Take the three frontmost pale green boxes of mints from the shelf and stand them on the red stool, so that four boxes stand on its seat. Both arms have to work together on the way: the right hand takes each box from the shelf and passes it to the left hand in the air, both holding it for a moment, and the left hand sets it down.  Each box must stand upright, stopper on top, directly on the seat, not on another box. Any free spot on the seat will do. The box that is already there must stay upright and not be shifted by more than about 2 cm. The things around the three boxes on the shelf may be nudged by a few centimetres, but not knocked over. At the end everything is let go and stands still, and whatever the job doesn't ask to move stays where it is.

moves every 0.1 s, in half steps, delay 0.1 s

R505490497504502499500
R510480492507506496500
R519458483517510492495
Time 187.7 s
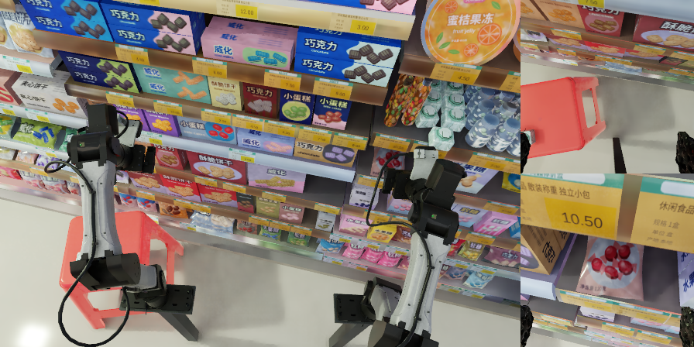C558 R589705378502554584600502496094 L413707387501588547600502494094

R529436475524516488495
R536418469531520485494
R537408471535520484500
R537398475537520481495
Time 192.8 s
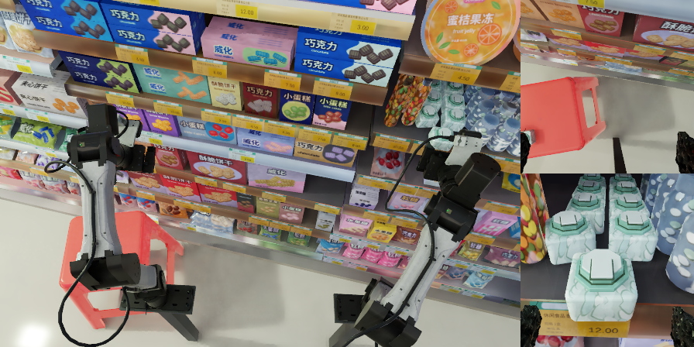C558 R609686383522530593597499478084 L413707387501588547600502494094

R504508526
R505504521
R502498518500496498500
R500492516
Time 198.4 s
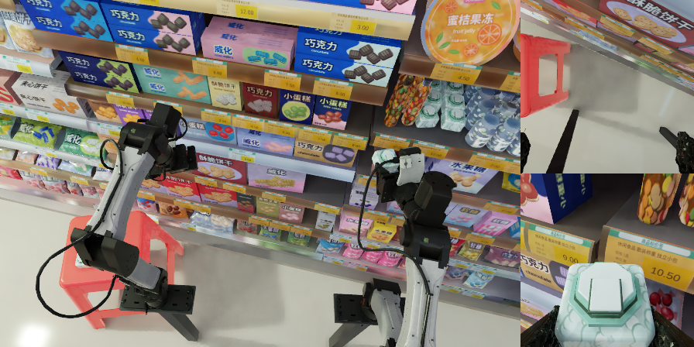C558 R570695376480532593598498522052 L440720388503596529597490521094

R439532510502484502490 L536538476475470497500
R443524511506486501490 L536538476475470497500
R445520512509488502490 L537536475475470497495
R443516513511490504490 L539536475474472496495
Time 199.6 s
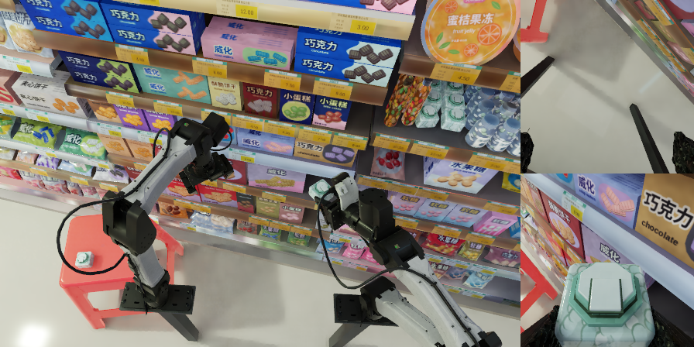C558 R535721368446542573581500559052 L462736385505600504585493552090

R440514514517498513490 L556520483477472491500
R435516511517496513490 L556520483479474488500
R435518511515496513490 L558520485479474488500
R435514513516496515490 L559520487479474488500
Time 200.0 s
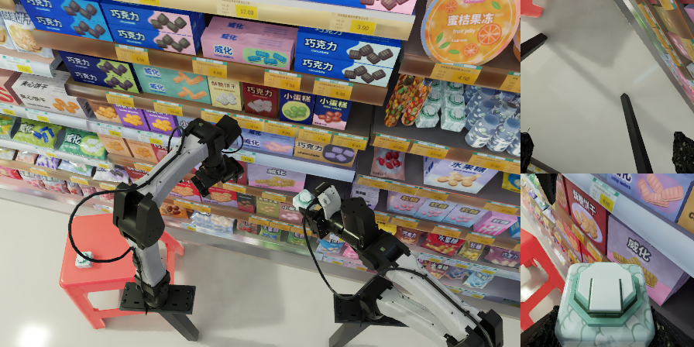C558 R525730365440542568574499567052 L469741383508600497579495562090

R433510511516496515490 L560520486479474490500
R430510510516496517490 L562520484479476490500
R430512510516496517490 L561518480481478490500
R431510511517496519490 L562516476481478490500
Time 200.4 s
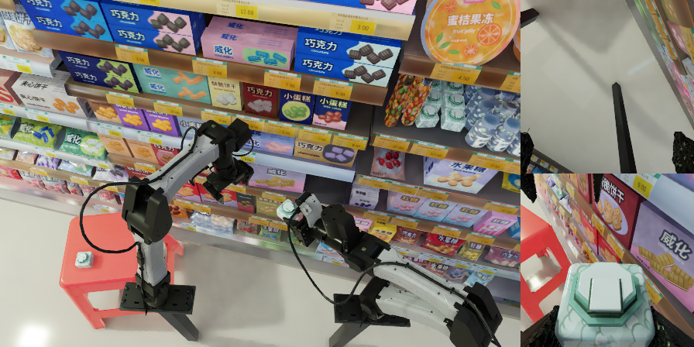C558 R514740363435545561568498573052 L477745382512599491572497569090

R429508522515498519490 L559514472484482491500
R432504528515500521490 L555512469484484493500
R447490528515502521490 L541510472487488497500
R455482529515504523490 L531508473487490499500
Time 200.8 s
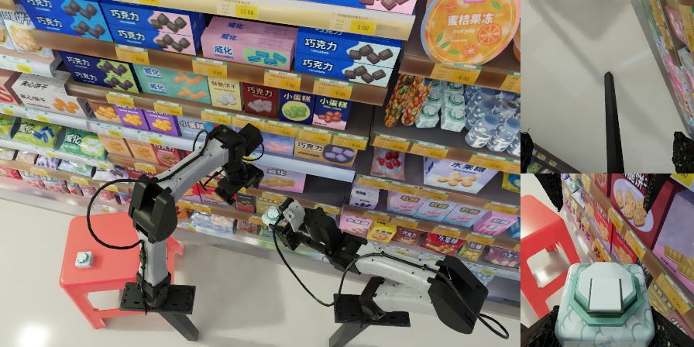C558 R505748364432546557564498577052 L485747380517598489568497573090

R461476529515504521490 L525508474487490499500
R461482527515504519490 L521508473488492501500
R464482524512504518490 L519510473488494501500
R468476524513504520490 L515512474488494503500
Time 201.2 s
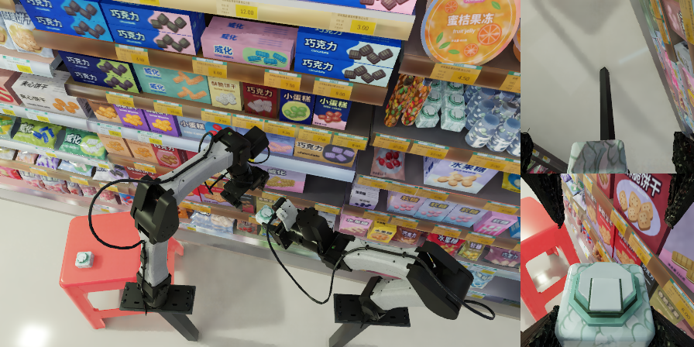C558 R501751366431544557563498577052 L489747378518598489566496575090

R474466520513504520490 L509512477488496503500
R476464522513506520490 L505512478486496503500
R476464522512506518490 L503512477486496503500
R475470524512506518490 L505512476486496503500
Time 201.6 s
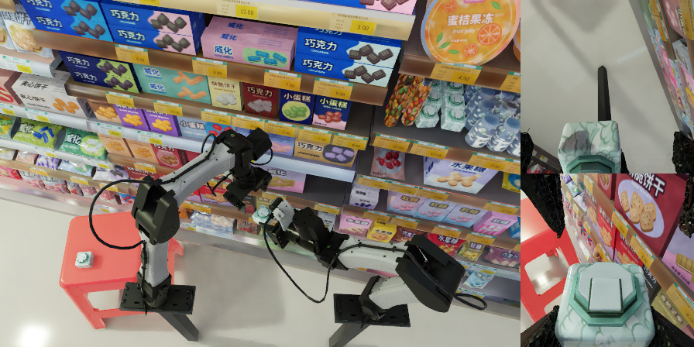C558 R499753367431543558563498577052 L490748378519598489566495575090

R473470525512506518490 L504512474486498503500
R473462525512506518490 L504512474486498503500
R476456522512506518490 L501512475487498505500
R478450521513506520490 L499512478487498505500
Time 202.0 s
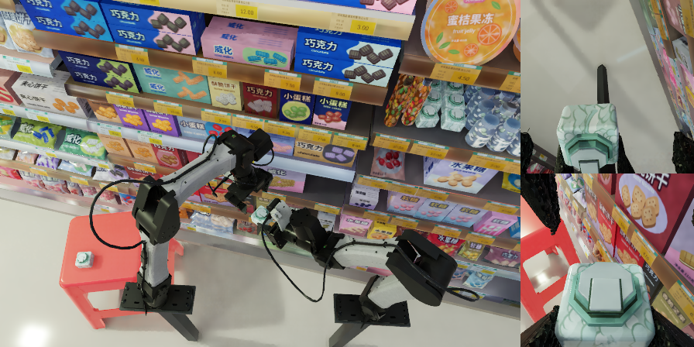C558 R498755368431544558563498577052 L491748377519598489566495575090

R480452519513506520490 L499512478487498505500
R482456518512506518490 L498512480487498505500
R484458518512506518490 L498512480489498505500
R485460516510504516490 L496510480489498505500
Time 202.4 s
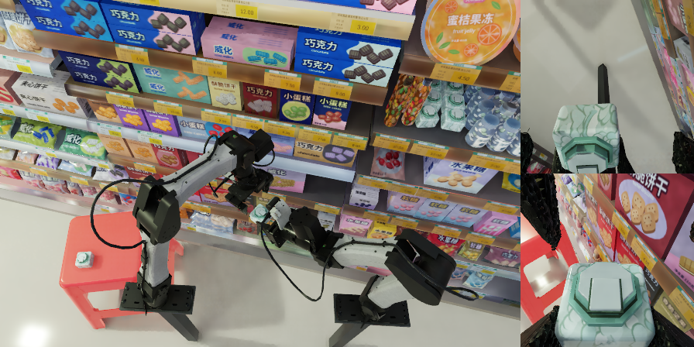C558 R497754369430541558564499577052 L492749377519597488565497576090

R489466513509504512490 L494504483491498504500
R492474510508504508490 L493504485493500504500
R497484507505502505490 L491504488495500503500
R500494502 L492502492
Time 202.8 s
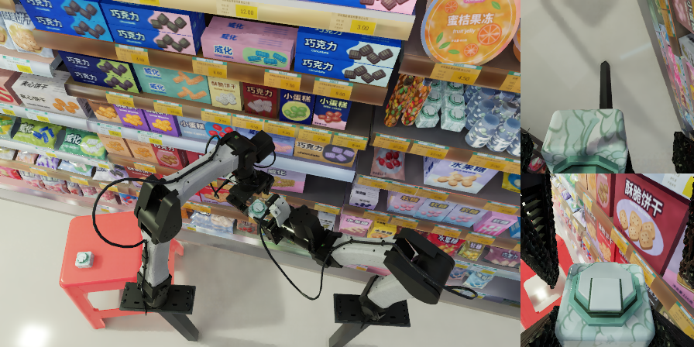C558 R495749370429535561565499576052 L492749375519597485565499576090

L492500494
L495498497
R502504500
hold
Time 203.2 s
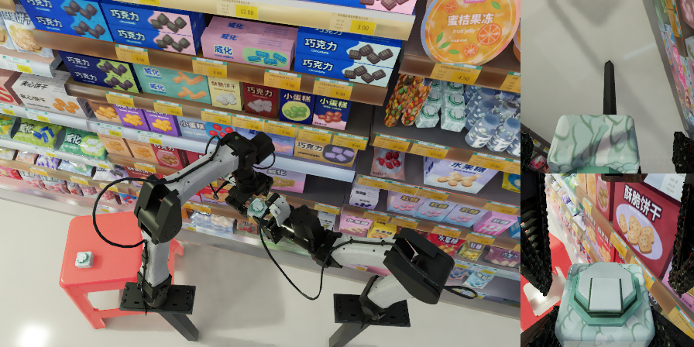C558 R495749371429535561565499576052 L491750375518597484565501576090

hold
L500496502
L500496502
L500496502
L500496502
L500496502
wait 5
L500496502500500500460
L500496502500500500460
L500496502500500500460
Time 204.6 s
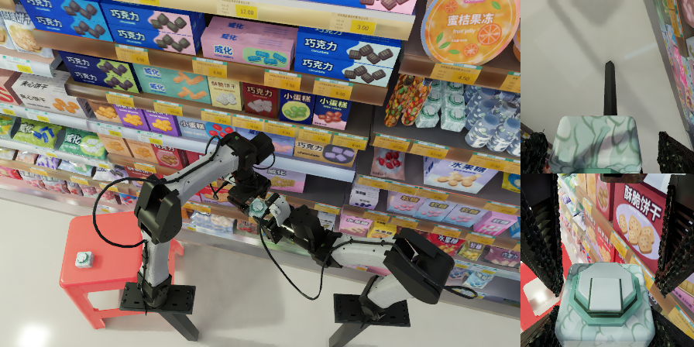C558 R495749371429535561565499576052 L491750374517597483565502576052

L503496503502500498460
L503496503502500498460
L503496503502500498460
L505498503
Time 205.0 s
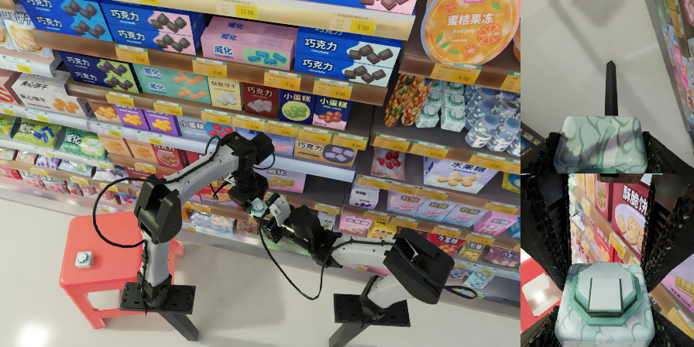C558 R495749371429535561565499576052 L491750374517597483565502576052

L504498501
L504496501
L503498503
L503498503
L503498503
L504498501
L504498501
L504498501
L503498503
L503498503
L502498502
L502498502
L502498502
L502498502
L502498502
L502498502
L502498502
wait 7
R502502500500500500517
R502502500500500500517
R502502500500500500516
L495500497
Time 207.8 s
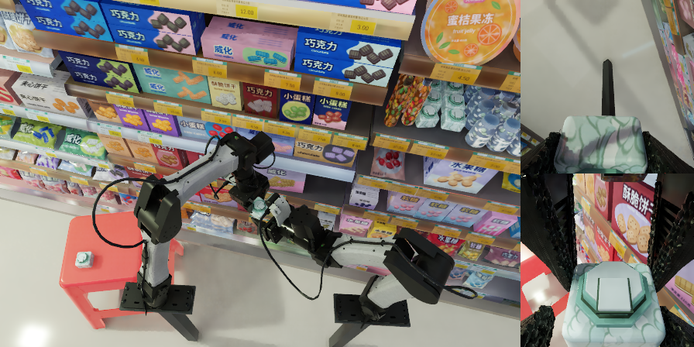C558 R495749371429535561565499576067 L492749375520597485565499576052

L493504495
L493504495497500507490
L493504497
R506492492 L481506506
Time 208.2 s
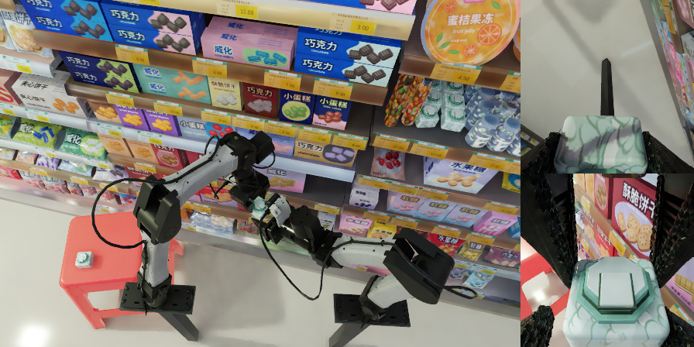C558 R495749371429535561565499576068 L492749375520597485565498576052

R513484487 L470508513
R532470476500502502500 L448516522497500507490
R547456471 L427522531497498507490
R559450472500506502500 L411534524497498507490
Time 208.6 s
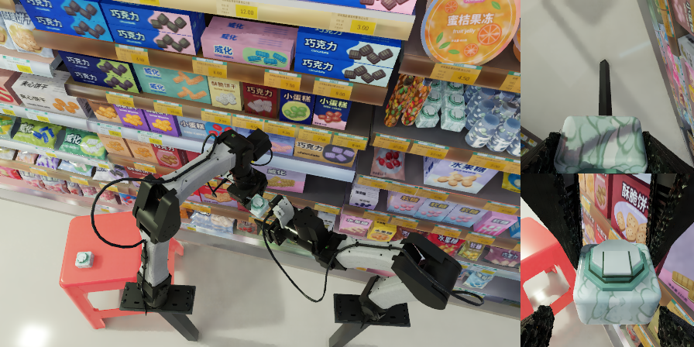C558 R499745368429533562565499576068 L488749379521597486563498577052

R565456479500510498500 L406542511497498507490
R570468490496514493500 L413544503499500504490
R574476502494518491500 L417542506502500502490
R577476513493522489500 L420544508504500501490
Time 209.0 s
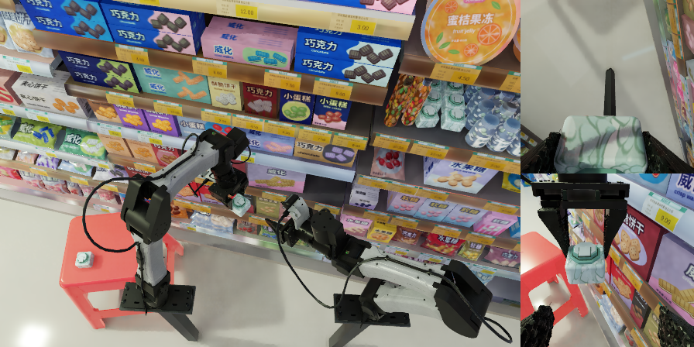C558 R508736364430530564567500574068 L474754380519597483559502580052

R574466518494522493500 L418546508504498501490
R571452523497522495500 L420548508
R569438523500522498500 L420548508504500501490
R566432520500522500500 L417548506504500501490
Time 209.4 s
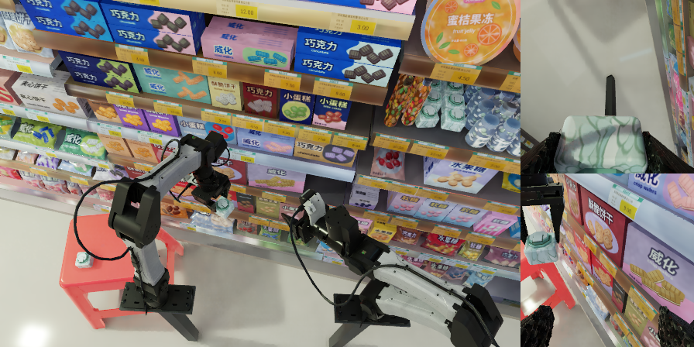C558 R520732368438534571576500565068 L461760380520597484556502583052

R566434518502520498500 L417548504505498503490
R565434516502518498500 L416548502505498503490
R567436516502518498500 L416550502
R564436512502516500500 L414552501505500503490
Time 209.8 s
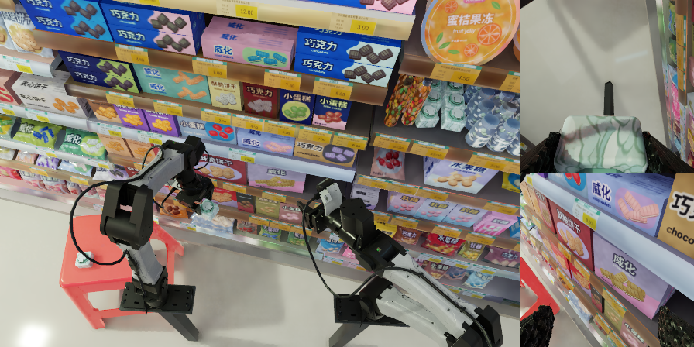C558 R531723371448534579583500555068 L448766381522596485551501586052

R562434511502514500500 L414552499503500505490
R561434509502514500500 L415552495503500505490
R561432509504512499500 L415550495503502505490
R561434507504512499500 L414552491504502507490
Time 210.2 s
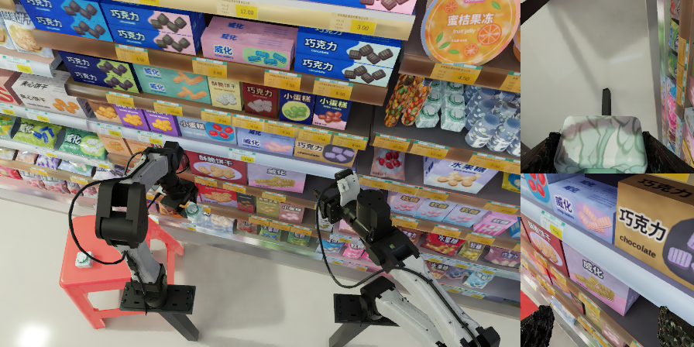C558 R542716375458534584589500545068 L436772381524596488546500589052

R561434505504512499500 L413554489502502508490
R560434503506512499500 L413558485500502508490
R558434503506512499500 L413560485499504506490
R561438505508514498500 L414564481497504507490
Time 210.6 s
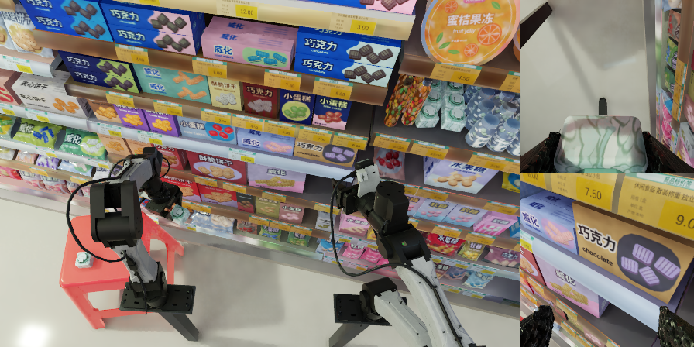C558 R554708377468533589594500534068 L423776382524597493542497591052

R559436505508514498500 L417570476494504508490
R561438507508514498500 L418572471492504508490
R559440507507514496500 L418572471491502506490
R559442509507514496500 L417572469493502506490
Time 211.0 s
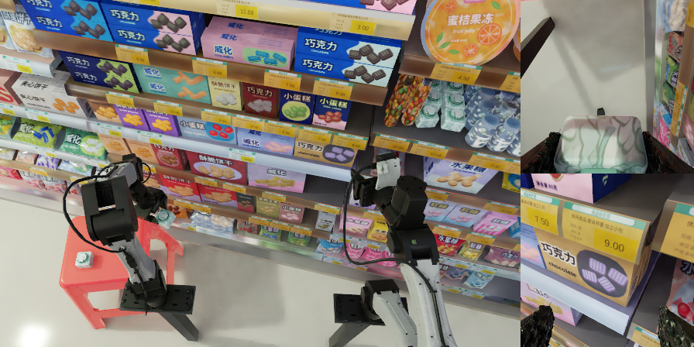C558 R566701379479530593598499522068 L410783381523597494539496592052

R559444507507512496500 L419572467493502506490
R561442509509514496500 L422570464491504506490
R561442509509514496500 L424570464491504506490
R559442509511514495500 L424570464491504504490
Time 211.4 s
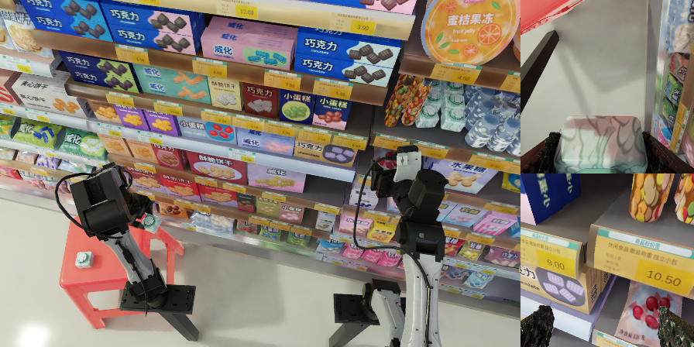C558 R578695381491528596599498510068 L397790379522597496535496594052

R561440509511516495500 L423568466493504504490
R564440510513516495495 L421566469493502506490
R564436510513518493495 L417562476495502507490
R566432512515518493500 L416560480495502507490
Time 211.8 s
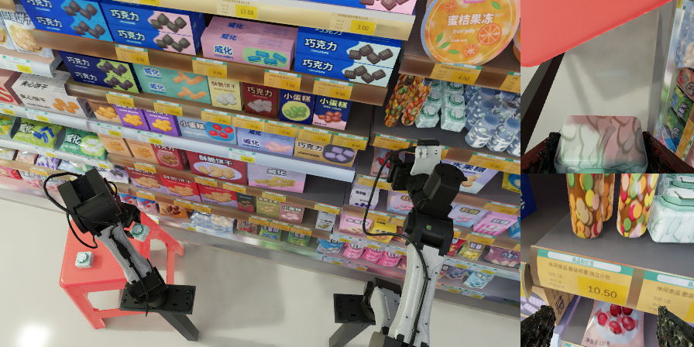C558 R589691383503528596600498497063 L386798375522597495532497595052

R567426514516518490500 L416560480495502507490
R569424513518520490500 L419564477495502505490
R569424515518520490500 L422566474493502504490
R570434521516518490500 L435578476493504504490
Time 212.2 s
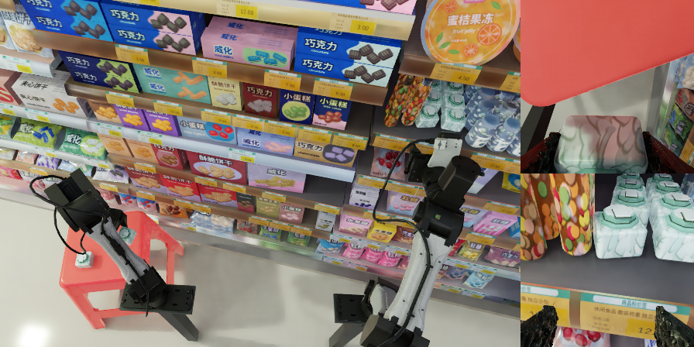C558 R601687386514526595599497486063 L373804374520598498528497596052

R569444525513516493500 L450582477493506504490
R552448521513512493500 L470572478492508502490
R540458522509508494500 L483568479492506502490
R531462520509506494500 L486562483492506502490
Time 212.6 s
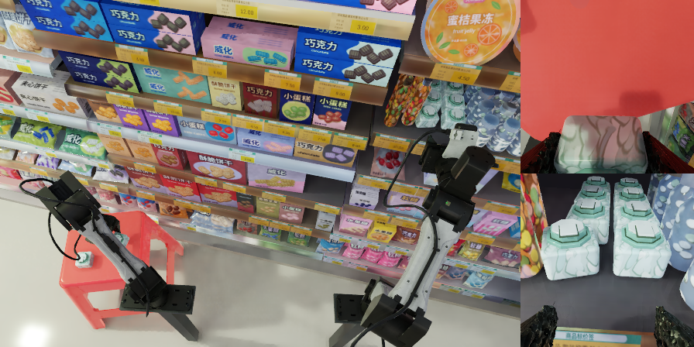C558 R610686389521527594598498479063 L367813373520598497528497596052

R531464520507506496500 L488562482492504502490
R531466518507506496500 L492558481492504502490
R526466515507506496500 L493552479492504502490
R519462510509504494500 L495542479492504502490
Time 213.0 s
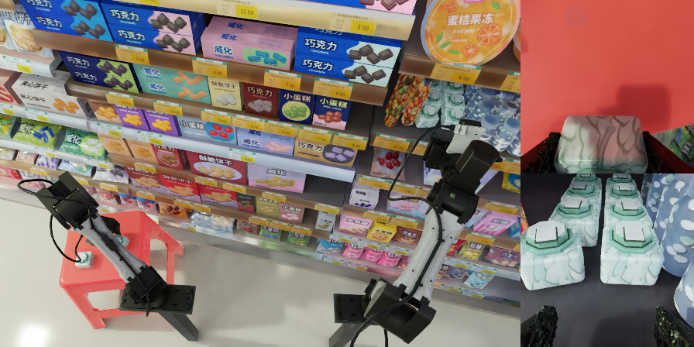C558 R613688392522529593597498478063 L365818374519598498529496596052

R516462509509504494500 L497542478492504500490
R519460510509504494500 L499542478492504500490
R521462512509504494500 L501546477490504500490
R523466511507504494500 L503546475490502500490
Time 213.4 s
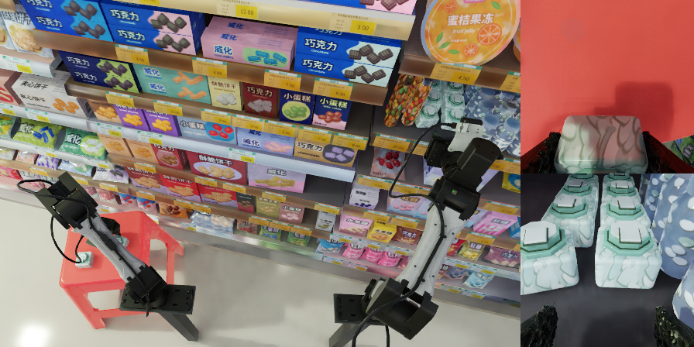C558 R614688394522530593597499477063 L364820374519598498529496596052

R518466508507504494500 L503542477490502500490
R514462507509504494500 L503536477492502500490
R511460504511504493500 L503532477492502500490
R509462502511504493500 L503530477490502500490
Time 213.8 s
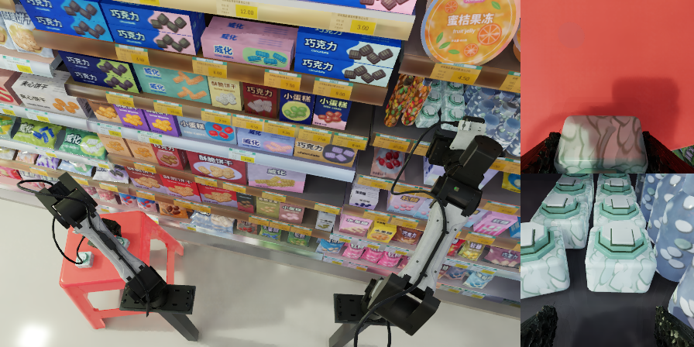C558 R616689395522531592597499477063 L364822374518598498529496596052

R509462502509504494500 L504530474489502498490
R509462502509504494500 L506528474489502498490
R509466502509502494500 L506528474489502498490
R507478503505502497500 L507524476491502498490
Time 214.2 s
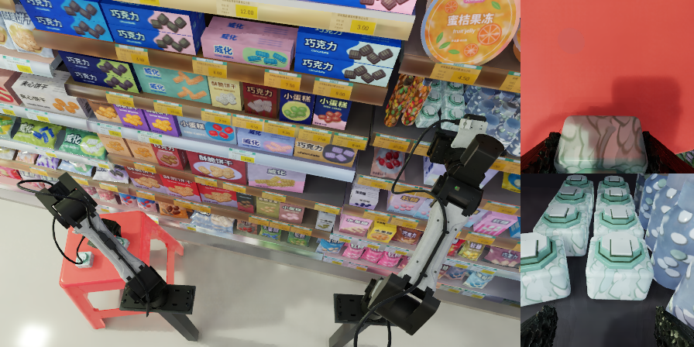C558 R616685395523528593597498477063 L364823374518598497529497596052

R506492501 L504516481494502499490
R504498501 L506516480494502499490
L506516482494502499490
L506516482494502499490
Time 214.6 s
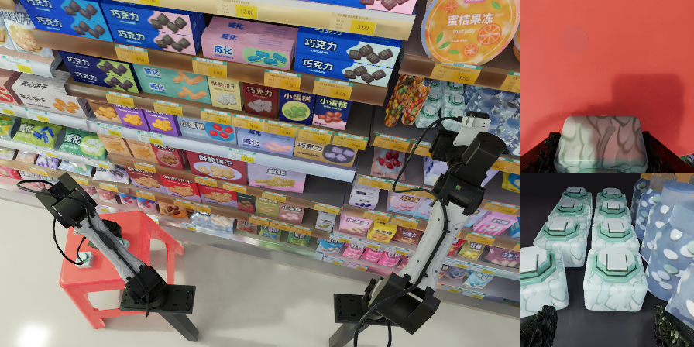C558 R617684395523527594597498476063 L364823374518598497529497596052

L504516483494502499490
R512506506498502502500 L502508491498502498490
R522512516495504503500 L500498500500500500490
R522516524493502506500 L500500500500500500521
R514518526495500503500 L500500500500500500521
R505516521495498503500 L500500500500500500519
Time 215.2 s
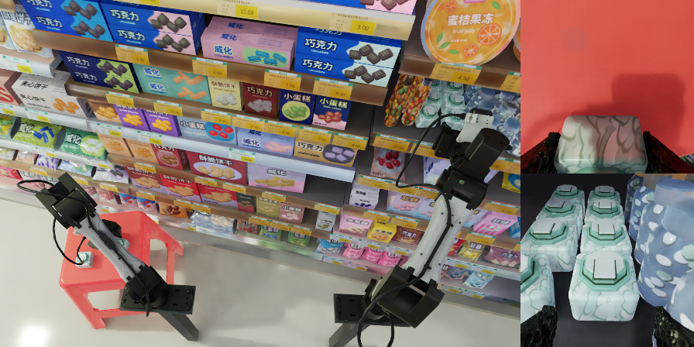C558 R620685398524529593597499475063 L364824373518598497529498596070

R501512514
R500508516497496503500
R499510515
R498510517
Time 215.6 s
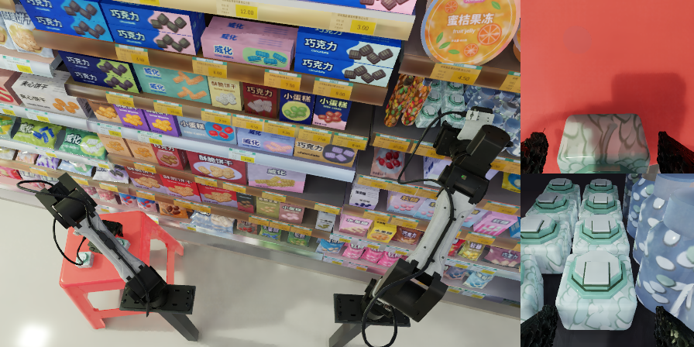C558 R621686401524531592597499475063 L364824373518598497529498596071

R498514519497496503500
R498510517
R495506513
R492504508
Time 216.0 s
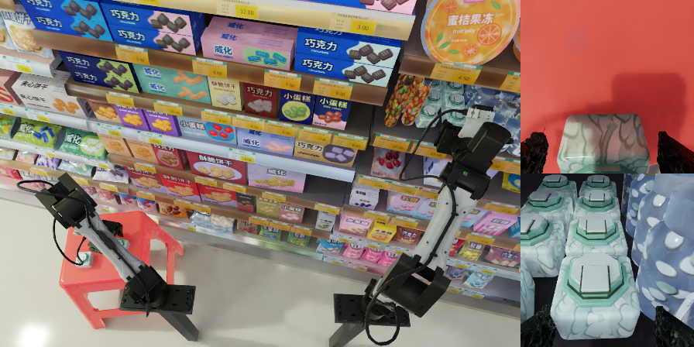C558 R623688402524532592597500475063 L364824373518598497529498596071

R491502506
R491502506
R491502504
R493502504
R495502503
